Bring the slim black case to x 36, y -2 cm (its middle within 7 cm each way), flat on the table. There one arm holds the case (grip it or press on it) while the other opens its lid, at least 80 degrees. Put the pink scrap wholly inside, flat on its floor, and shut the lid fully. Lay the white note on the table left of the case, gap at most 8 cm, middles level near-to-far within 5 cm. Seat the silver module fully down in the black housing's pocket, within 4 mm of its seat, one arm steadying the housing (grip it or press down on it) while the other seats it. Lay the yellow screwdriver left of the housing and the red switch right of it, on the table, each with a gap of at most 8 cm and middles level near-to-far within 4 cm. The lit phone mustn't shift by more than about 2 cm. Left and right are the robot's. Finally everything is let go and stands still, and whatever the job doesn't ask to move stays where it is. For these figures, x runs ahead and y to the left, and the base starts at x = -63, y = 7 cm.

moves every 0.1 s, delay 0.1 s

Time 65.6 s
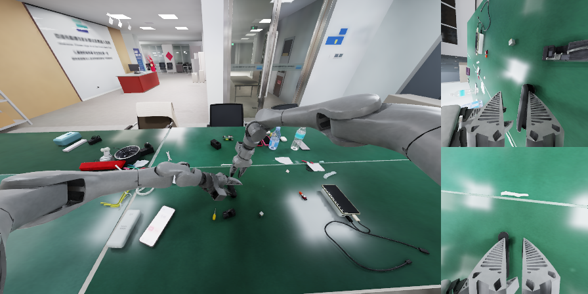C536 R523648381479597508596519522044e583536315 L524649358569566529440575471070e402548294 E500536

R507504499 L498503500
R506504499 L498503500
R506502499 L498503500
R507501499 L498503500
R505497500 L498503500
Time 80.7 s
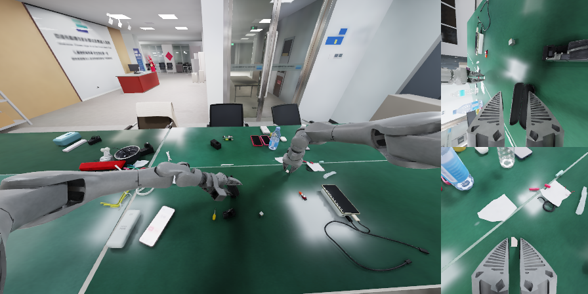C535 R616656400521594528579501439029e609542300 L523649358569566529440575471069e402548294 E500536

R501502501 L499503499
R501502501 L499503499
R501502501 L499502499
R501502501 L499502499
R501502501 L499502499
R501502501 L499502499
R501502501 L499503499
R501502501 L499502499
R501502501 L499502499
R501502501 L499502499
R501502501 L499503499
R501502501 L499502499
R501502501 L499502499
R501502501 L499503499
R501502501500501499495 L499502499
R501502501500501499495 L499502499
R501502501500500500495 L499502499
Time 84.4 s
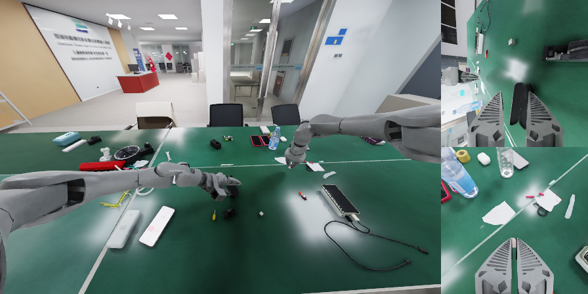C535 R617645400522594528578500438011e612537299 L523649358569566529440575472069e402548294 E500536

R498496502 L499502499
R499499502 L499502499
R499499502 L499502499
L499502499
L499502499
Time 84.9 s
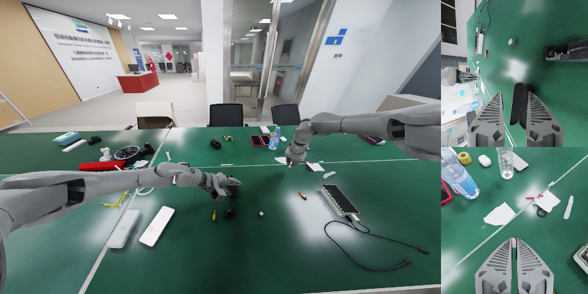C535 R617644400522593528579500438011e613536299 L523649358569566529440575472069e402548294 E500536

L499502499
L499502499
L499502499
L499502499
L499502499
L499502499
L499502499
R485501502499496500500e495501505 L499502499
R444502505496487501500e483502515 L499502499
R393504504493475502500e465504527 L499502499
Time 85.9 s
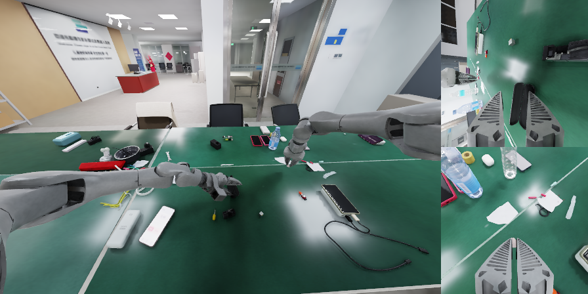C535 R611643401520594528581501442011e610536301 L523649358569566529440575472069e402548294 E500536

R354507493490465502500e449506533 L499502499
R335507474489460502500e437508533 L499502499
R399506478493475501500e460506519 L499502499
R406505467493475500500e458507515 L499502499
R388502452492469500500e447508514 L499503500
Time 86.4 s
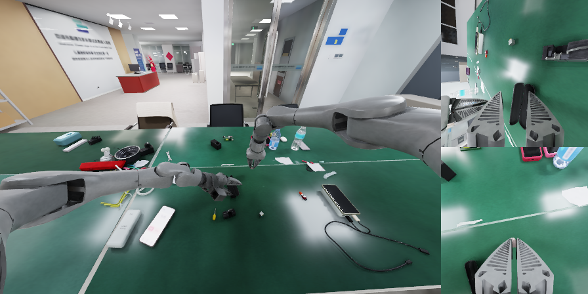C535 R552643396503598521599500486011e590537313 L523649358569566529440575472069e402548294 E500536

R388502445492469501500e447508511 L499502499
R434504461495480500500e464506505 L499502499
R475504483498491499500e484504502 L499502499
R496504497 L499502499
R501503500 L499502499
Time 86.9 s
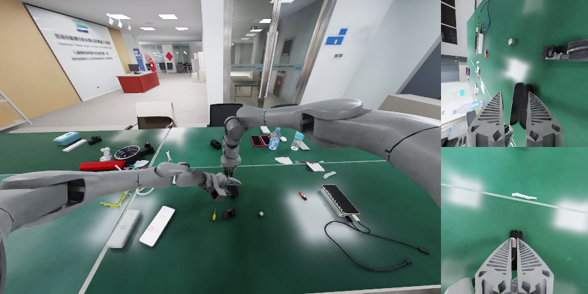C535 R513642377497599512597501524011e572539317 L523649358569566529440575472069e402548294 E500536

R501503500 L499502499
R501503500 L499502499
R501503500 L499502499
R501503500 L499502499
R501502500 L499502499
L499502499
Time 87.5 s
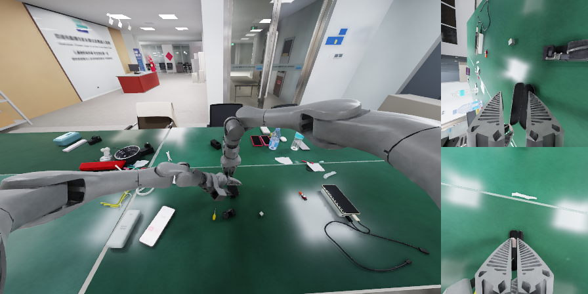C535 R513643378497599512597500525011e571540317 L523649358569566529440575472069e402548294 E500536

L499502499
L499502499
L499502499
L499502499
L499502499
R498504500 L499502499
R497507500 L499502499
R497511501 L499502499
R498513501e493497502 L499502499
R499513500e495494502 L499502499
R499506505 L499502499
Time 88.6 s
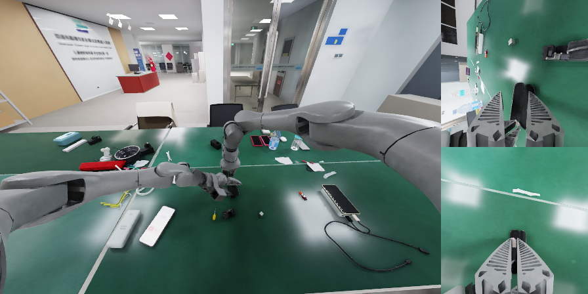C535 R512648376497599511597500525011e570540316 L523649358569566529440575472069e402548294 E500536

R499508504 L499502499
R502512502 L499502499
R503513500 L499502499
R503511500 L499502499
R503509500 L499502499
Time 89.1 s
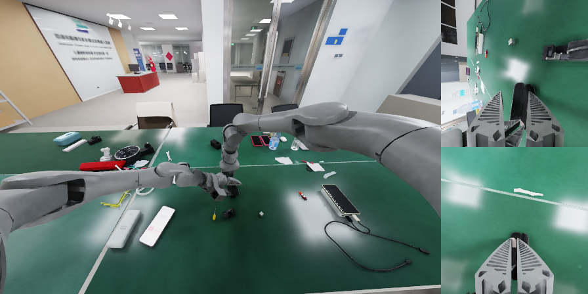C535 R511651378496599512597501525011e568541316 L523649358569566529440575472069e402548294 E500536

R503508501e497498502 L499502499
R503507501e497496502 L499502499
R499501504 L499502499
R500500503500501500514 L499502499
R502500501500501500508 L499502499
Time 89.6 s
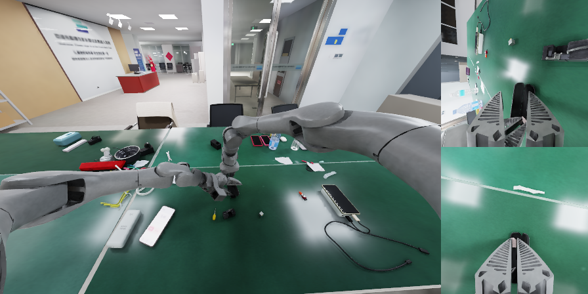C535 R511654377497599512597500525013e567541316 L523649358569566529440575472069e402548294 E500536

R502501500 L499502499
R502501501 L499502499
R503501502 L499502499
R502500502 L499502499
R501498501 L499502499
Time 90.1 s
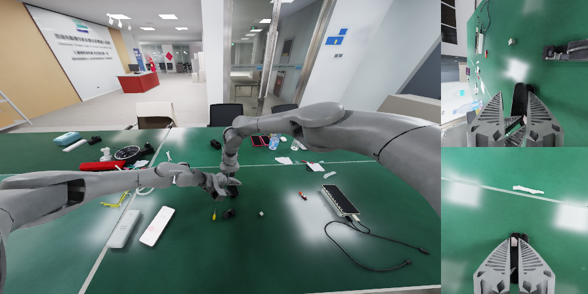C535 R512654377497599512597500524019e567541316 L523649358569566529440575472069e402548294 E500536

R501496500 L499502499
R500492500 L499502499
R500488501 L499502499
R499489501 L499502499
R498488500 L499502499
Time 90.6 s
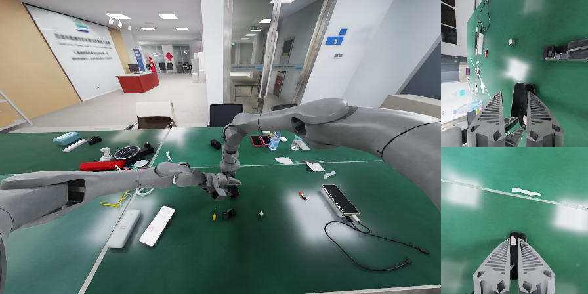C535 R512651378497599512597500524019e568539317 L523649358569566529440575472069e402548294 E500536

R498486500 L499502499
R498488501 L499502499
R497489500498500507512 L499502499
R495489499497500512512 L499502499
R500490501498500511516 L499502499
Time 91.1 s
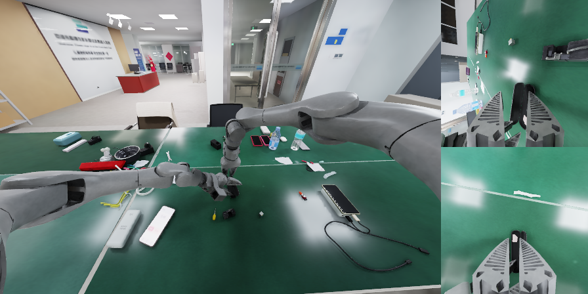C535 R511646377493599510597504524024e571536317 L523649358569566529440575472069e402548294 E500536

R500491500498500510511 L499502499
R500494501498500506506 L499502499
R500498502 L499502499
R498499501 L499502499
R497500500 L499502499
